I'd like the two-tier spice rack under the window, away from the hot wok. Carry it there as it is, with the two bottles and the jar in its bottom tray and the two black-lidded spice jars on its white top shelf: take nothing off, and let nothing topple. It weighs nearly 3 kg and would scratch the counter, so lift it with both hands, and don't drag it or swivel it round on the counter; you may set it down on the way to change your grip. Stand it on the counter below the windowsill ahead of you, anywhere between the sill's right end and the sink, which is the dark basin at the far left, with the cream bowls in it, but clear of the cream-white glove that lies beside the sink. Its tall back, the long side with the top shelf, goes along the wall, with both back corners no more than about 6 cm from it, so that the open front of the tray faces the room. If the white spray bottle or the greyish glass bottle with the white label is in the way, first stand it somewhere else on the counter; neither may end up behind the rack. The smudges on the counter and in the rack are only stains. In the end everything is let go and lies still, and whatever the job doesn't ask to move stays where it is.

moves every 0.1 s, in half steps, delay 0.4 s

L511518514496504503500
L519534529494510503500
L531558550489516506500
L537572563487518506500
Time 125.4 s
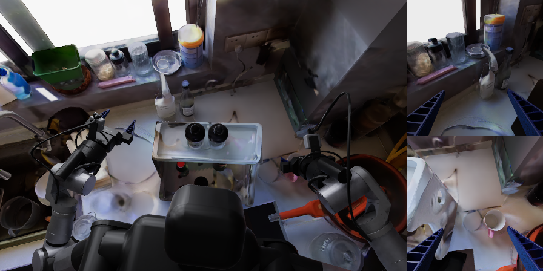C568 R581727321490579560599501515104e616675223 L428730359536525590593501463103e390739239

L544578570485520509494
L543582572483522509494
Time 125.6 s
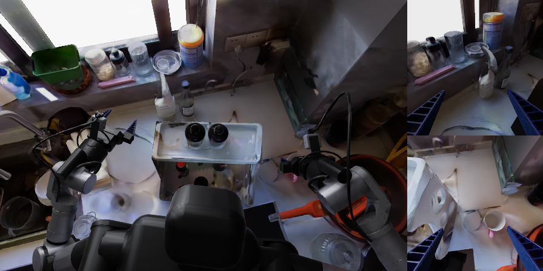C568 R581727321490579560599501515104e616675223 L429732361538526589592501461103e390738241

L543580572485522509494
L541582572485520507500
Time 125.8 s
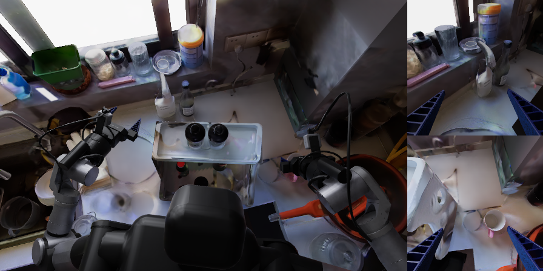C568 R581727321490579560599501515104e616675223 L433738366542531585589502455103e389737247

L540578568485518507500
L539574564485518507500
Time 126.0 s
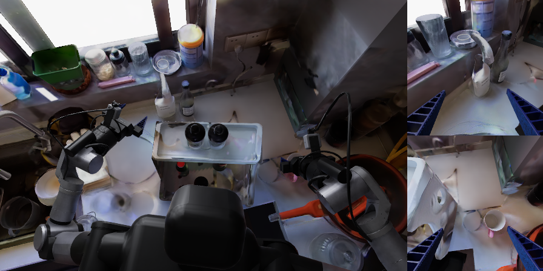C568 R581727321490579560599501515104e616675223 L437746373548536580585502448100e389736256

L530554548489514506500
L518538533492508503500
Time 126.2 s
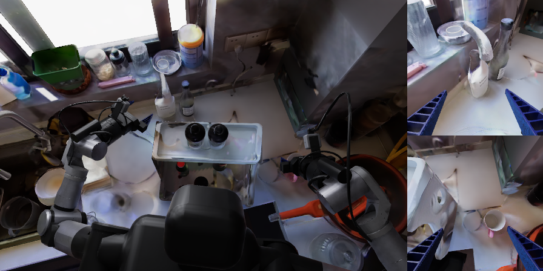C568 R581727321490579560599501515104e616675223 L442755380553542574581502441096e391735266

L509518517
L503508506
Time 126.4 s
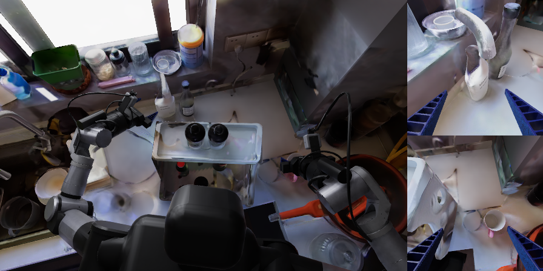C568 R581727321490579560599501515104e616675223 L446762387557547568576501435096e395734275

hold
hold
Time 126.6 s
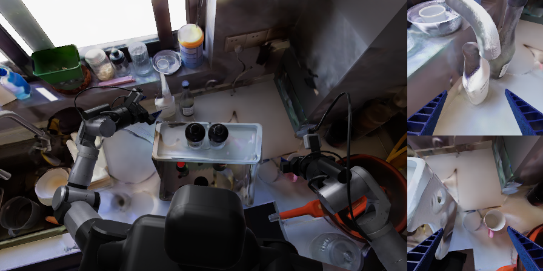C568 R581727321490579560599501515104e616675223 L449767391559550563573501432096e399733282

hold
hold
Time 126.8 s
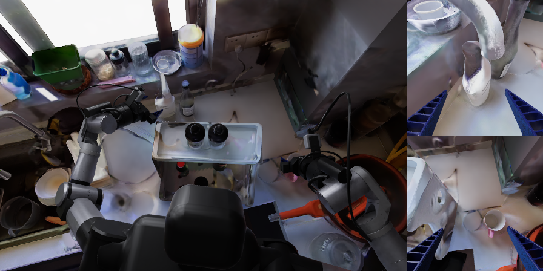C568 R581727321490579560599501515104e616675223 L449769393559551562573500431096e401733284

L516512511
L529524526
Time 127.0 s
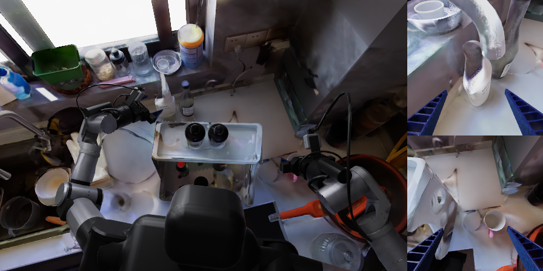C568 R581727321490579560599501515104e616675223 L449769393559551562573500431096e401733284

L541532538
L542536544
L537530536
L525524528
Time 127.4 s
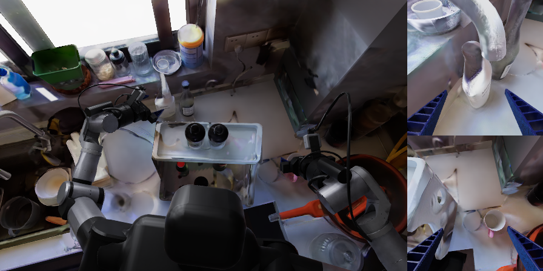C568 R581727321490579560599501515104e616675223 L451770394559551562572500431096e403733286

L511512516
L503504504
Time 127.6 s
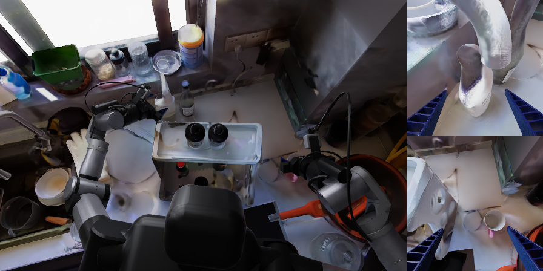C568 R581727321490579560599501515104e616675223 L456774398560551562572500431096e408733290

hold
hold
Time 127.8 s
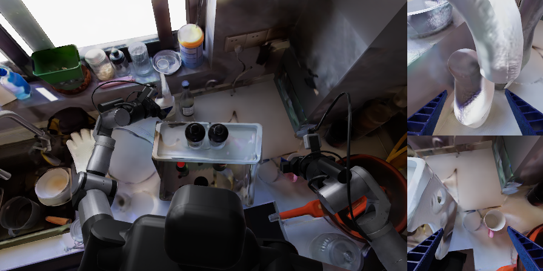C568 R581727321490579560599501515104e616675223 L459777401560551562572500431096e412733293

L498500500500500500460
L498500500500500500460
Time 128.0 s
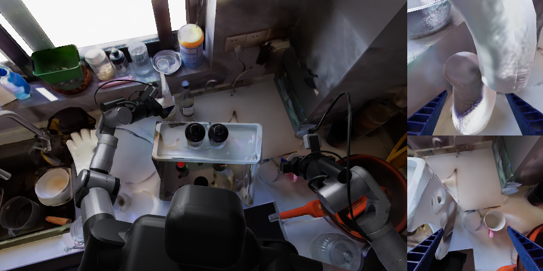C568 R581727321490579560599501515104e616675223 L461778403559551562572500431096e414732294

L498500500500500500460
L498500500500500500460
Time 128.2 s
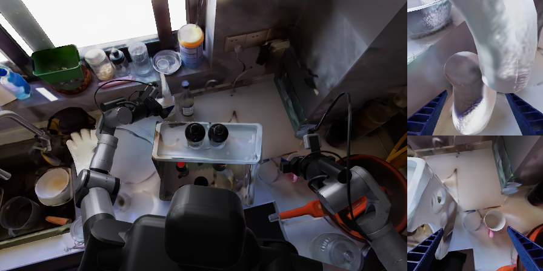C568 R581727321490579560599501515104e616675223 L461778403559551562572500431096e414732294

L498500500500500500460
L498500500500500500460
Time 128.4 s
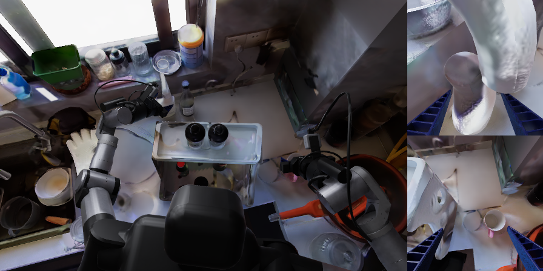C568 R581727321490579560599501515104e616675223 L461778403560551562572500431076e414732294

hold
hold
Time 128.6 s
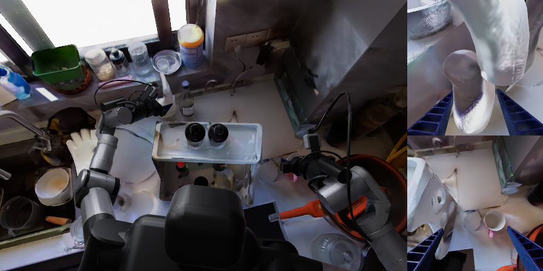C568 R581727321490579560599501515104e616675223 L461777403560551562572500431069e414732294

hold
hold
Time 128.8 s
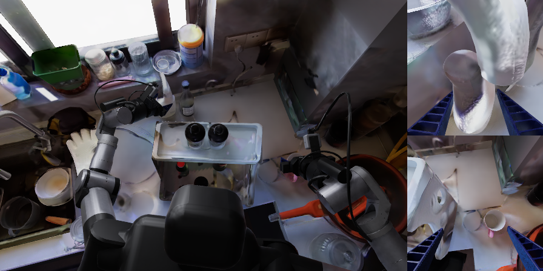C568 R581727321490579560599501515104e616675223 L461777403560551562572500431069e414732294

L494478499500498500490
L491456497
L463454486502490502460
L436464472502482500460
L408482461502478500460
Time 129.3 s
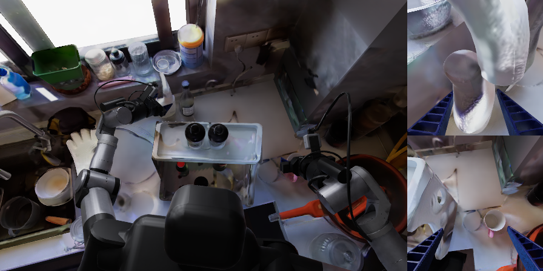C568 R581727321490579560599501515104e616675223 L460777402559551562573499431068e414732294

L406486459504476499460
L402488458504474499490
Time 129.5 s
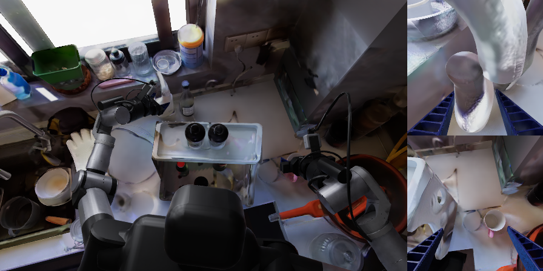C568 R581727321490579560599501515104e616675223 L457774402558552563574499433065e410732292

L401490456504474499490
L400488458504474499490
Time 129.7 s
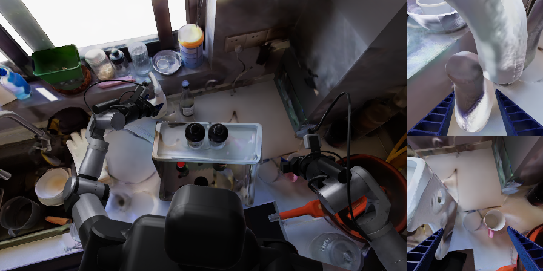C568 R581727321490579560599501515104e616675223 L449772398552553567579499439064e404733287

L402488458504474499490
L400488458504474501490
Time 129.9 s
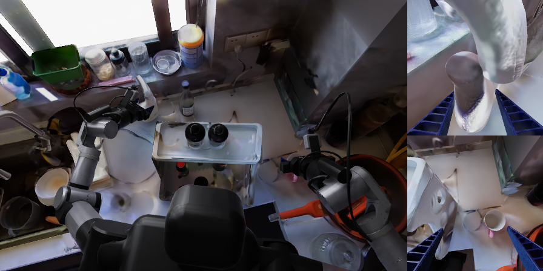C568 R581727321490579560599501515104e616675223 L438772394546553572585499447064e398734279

L400488458502474502490
L406490461502476500490
